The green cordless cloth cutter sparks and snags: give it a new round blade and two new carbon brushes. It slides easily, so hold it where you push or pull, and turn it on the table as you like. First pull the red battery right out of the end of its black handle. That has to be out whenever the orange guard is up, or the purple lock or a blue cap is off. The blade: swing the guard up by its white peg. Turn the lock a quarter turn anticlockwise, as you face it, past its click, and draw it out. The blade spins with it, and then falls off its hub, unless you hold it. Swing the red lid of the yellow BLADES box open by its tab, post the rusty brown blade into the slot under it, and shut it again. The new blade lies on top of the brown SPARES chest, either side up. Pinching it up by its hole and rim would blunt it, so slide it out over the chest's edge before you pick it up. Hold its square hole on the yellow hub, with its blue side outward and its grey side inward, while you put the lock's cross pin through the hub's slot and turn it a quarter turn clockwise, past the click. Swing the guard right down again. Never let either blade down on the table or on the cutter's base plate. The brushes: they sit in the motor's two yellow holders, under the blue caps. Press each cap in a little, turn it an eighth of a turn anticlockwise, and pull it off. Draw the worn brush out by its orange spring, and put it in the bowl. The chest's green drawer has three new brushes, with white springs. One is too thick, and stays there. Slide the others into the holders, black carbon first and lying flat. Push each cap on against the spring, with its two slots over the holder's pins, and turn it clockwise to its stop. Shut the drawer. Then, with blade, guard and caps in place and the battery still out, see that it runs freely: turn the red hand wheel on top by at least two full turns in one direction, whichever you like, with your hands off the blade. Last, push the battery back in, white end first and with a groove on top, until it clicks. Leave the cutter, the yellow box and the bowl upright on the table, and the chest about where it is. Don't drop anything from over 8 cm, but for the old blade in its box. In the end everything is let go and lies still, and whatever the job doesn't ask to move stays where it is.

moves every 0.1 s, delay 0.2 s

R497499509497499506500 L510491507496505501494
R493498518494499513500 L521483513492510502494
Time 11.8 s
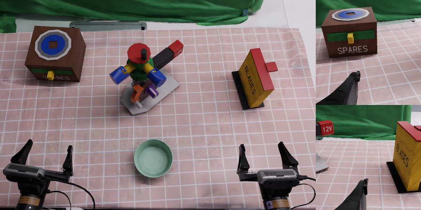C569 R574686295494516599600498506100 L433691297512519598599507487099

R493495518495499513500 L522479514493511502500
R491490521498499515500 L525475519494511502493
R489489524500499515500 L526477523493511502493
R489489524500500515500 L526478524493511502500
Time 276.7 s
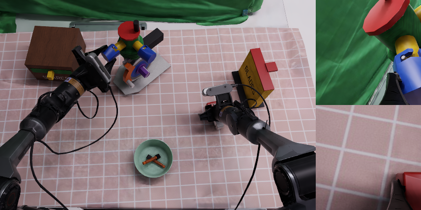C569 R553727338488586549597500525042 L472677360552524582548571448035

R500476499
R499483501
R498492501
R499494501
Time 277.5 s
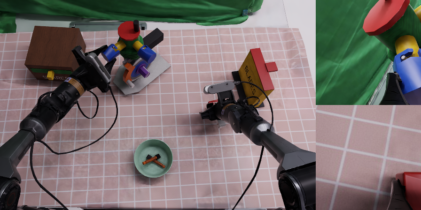C569 R553722337488587548597499526042 L472677360552524582548571448035

hold
hold
hold
hold
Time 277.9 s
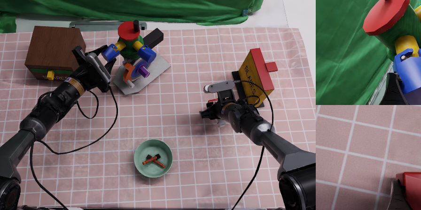C569 R553721337488586549597499526042 L472677360552524582548571448035

R492497513502505506490
R484494525505510511490
R480492534508513515490
R478493538509515517490
R480493539509514517490
R481492539509514517490
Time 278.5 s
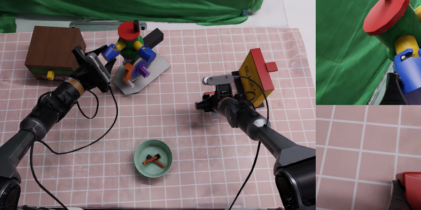C569 R548718345484582555598508516042 L472677360552524582548571448035

R483492539509514518490
R484493540509514518490
R487493541509514518490
R489492541509514519490
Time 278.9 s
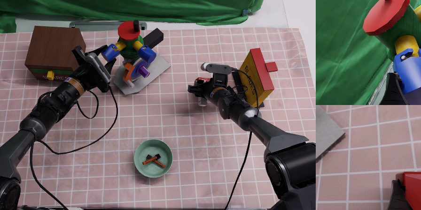C569 R542716357479573565597525502042 L472677360552524582548571448035

R491492541509513519490
R492491541510511519490
R494491541510511518490
R495490541510510518490
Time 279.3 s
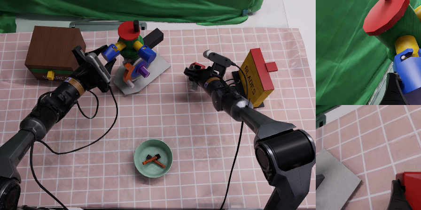C569 R538714370477562575588546489042 L472677360552524582548571448035

R498489541510510519490
R501488541510511520490
R502486540510510520490
R501485538511509519490
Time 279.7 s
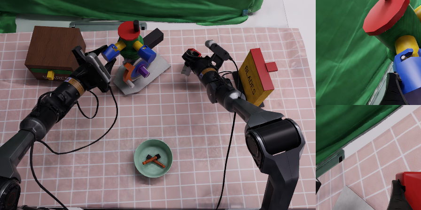C569 R535712383475550583575564484042 L472677360552524582548571448035

R501485536510509520490
R501484535510509521490
R499484532510508522490
R498483530510507522490
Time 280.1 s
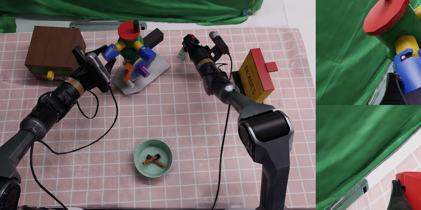C569 R534709395475536590558580484042 L472677360552524582548571448035

R496483527510506522490
R494483525510505522490
R492483522510504522490
R490484520510504522490
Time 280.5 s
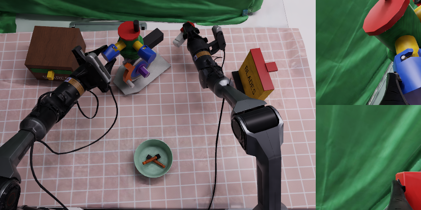C569 R532705405476522595536592488042 L472677360552524582548571448035

R486485515510503522490
R485486511509502521490
R489489506508501516490
R492492500506501509490
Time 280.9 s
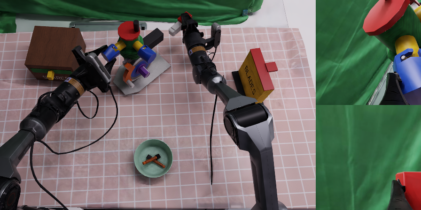C569 R529701411478508597512599495042 L472677360552524582548571448035

R494494496504501504490
R494496495503501502490
R494497494
R494498493
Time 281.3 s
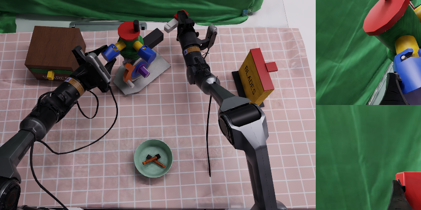C569 R525699412478501598501600499042 L472677360552524582548571448035

R495498493
R496497493
R499496495
R501495497503501499490
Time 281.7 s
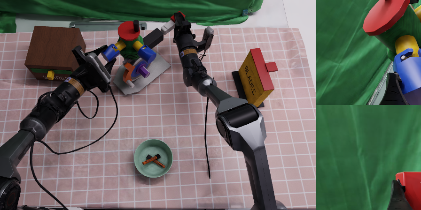C569 R523700410478501598500600499042 L472677360552524582548571448035

R502496498
R502496499
R502496499
R502497498
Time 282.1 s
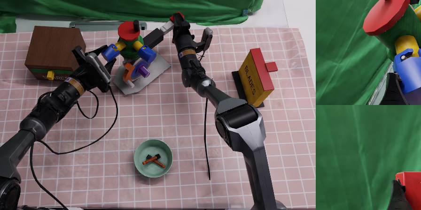C569 R522700410478501598499600499042 L472677360552524582548571448035

R502497498
R501498499
hold
hold
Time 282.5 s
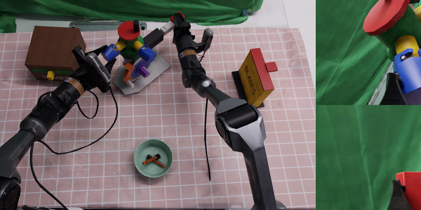C569 R522699409479499598500600501042 L472677360552524582548571448035

hold
R498500499500499500490
R497501497
R494501495
R492501493
R487501489
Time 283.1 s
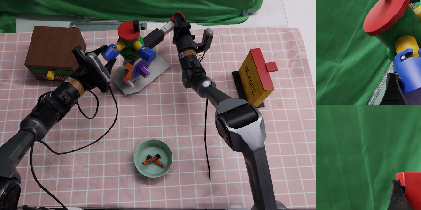C569 R522699409479499598501600501042 L472677360552524582548571448035

R484501486
R483501484
R477500482
R479500483 L500500502
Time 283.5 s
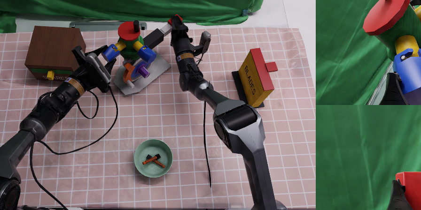C569 R520699406479499598501600501042 L472677360552524582548571448035

R484500485 L502500504
R485500486 L503500505
R482500484 L504499506
R476500482 L505500507
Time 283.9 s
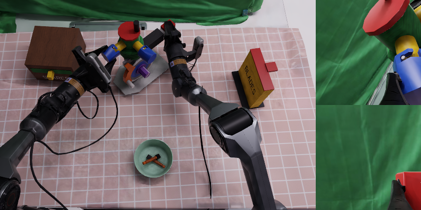C569 R515699401479499598502600501042 L472677360552524582548571448035

R470500479499496501490 L506500507
R470500482499495501490 L505499507
R469500484499494501490 L505499506
R475500489500495501490 L504500506
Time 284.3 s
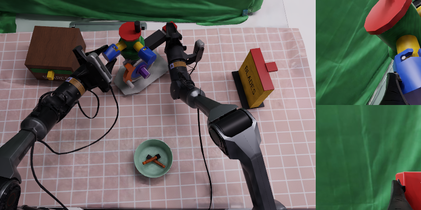C569 R515699399483499599501600501042 L472677360552524582548571448035

R475500489500494500490 L504500506
R480500494500494500490 L503499504
R484500498500494500490 L501499503
R487500500500494500490 L500499502
R487500500500495500490 L500499502
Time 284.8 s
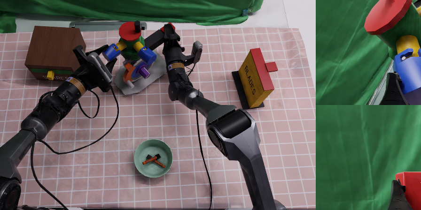C569 R514699398483499599501600501042 L472677361552524582548571448035

R490500502499495500490 L499499502
R492500503499496500490 L499500501
R494500505499496500490 L498500501
R496500506500497501490 L498500500
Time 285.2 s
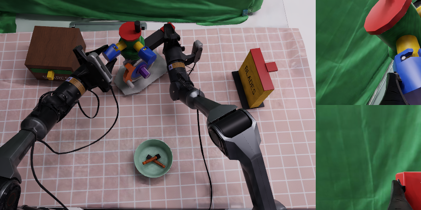C569 R514699399481499598501600501042 L472677360552525582548571448035

R498500507 L497500500
R500500507 L497500500
R499500506 L497500500
R499500505 L497500501
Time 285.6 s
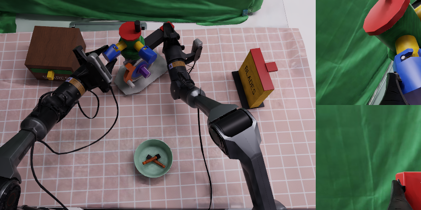C569 R513699399479499598501600501042 L472677360552524582548571448035

R500500505 L497500501
R500500505 L497500501
R500500504 L497500501
R501500503 L497500501
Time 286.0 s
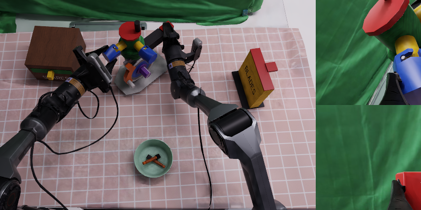C569 R513699400478499598501600501042 L472677360553524581548571448035

R502500503 L498500501
R502500502
R503500502
R503500501
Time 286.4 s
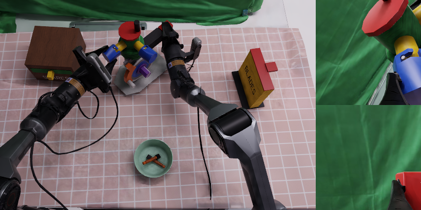C569 R512699400477499597500600501042 L472677360553524581548571448035

R503500501
R503500501500500500529 L500500500
R503500501500500500529 L501500499500498500490
R502500501500500500525 L501500499500498500526
R498502498499500499505 L500500500500498500526
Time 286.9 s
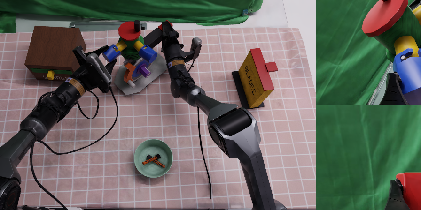C569 R513699401477499597500600501055 L472677360553524581548571448035

R494503496 L499500500499498500522
R494503496
R495503497
R496503497 L501498500
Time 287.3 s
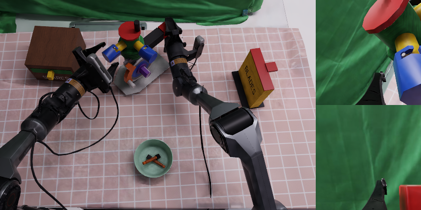C569 R515699402478498598500600502070 L472678360552524582549570449059

R497502498 L501498500
R503503484
R507504470
R507504467
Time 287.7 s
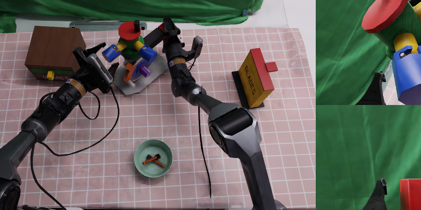C569 R513698401478499597500600502070 L472678360551525582549570449059

R508502464 L493496488
R509501465 L487493478
R510501467 L483494474
R507500478 L487498482
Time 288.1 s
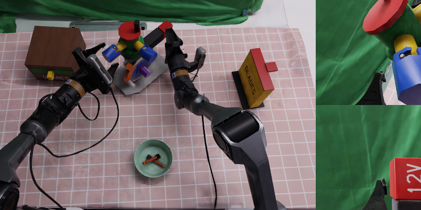C569 R516699390478500597502600500070 L471676358551524583549571449059

R504500489 L489499485
R502500496 L491498485
R502501499 L491498485
R502501499 L492498487
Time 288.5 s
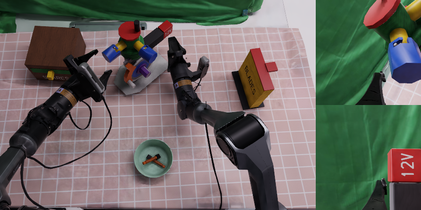C569 R517699383478499597502600501070 L467674351551524583549571449059

L494499489
L495499491
L495500491
L495500492
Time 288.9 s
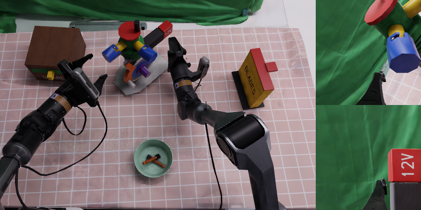C569 R517699383478499597501600501070 L464673348550524583549571449059

L496500491
L497500494
L498501496
L499502498
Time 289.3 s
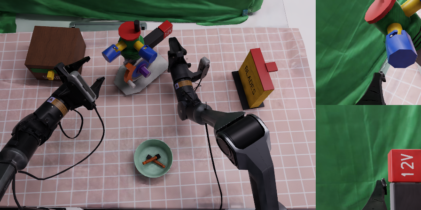C569 R518699382478499598500600501070 L463672345550524583549571450059

L500502499
L500502499
L500502499
hold
hold
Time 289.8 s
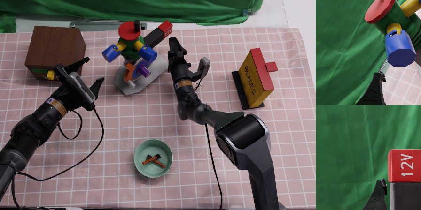C569 R518699382478499598500600501070 L463672345551524583549571449059

hold
hold
hold
hold
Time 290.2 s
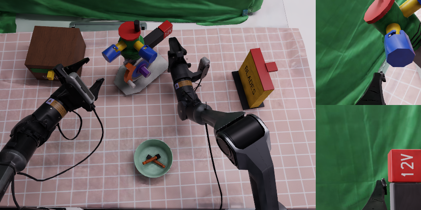C569 R518699382478499598500600501070 L463672344551524583549571449059

hold
hold
hold
hold
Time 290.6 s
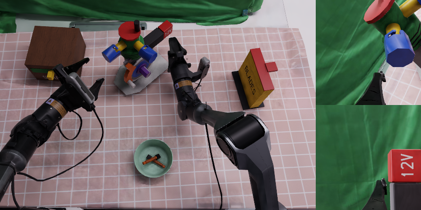C569 R518699382478499598500600501070 L463672344551524583549570449059

hold
hold
hold
hold
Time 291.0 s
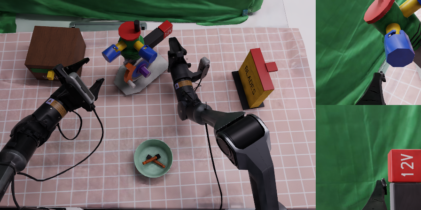C569 R518699382478499598500600501070 L463672344551524583549570449059

done
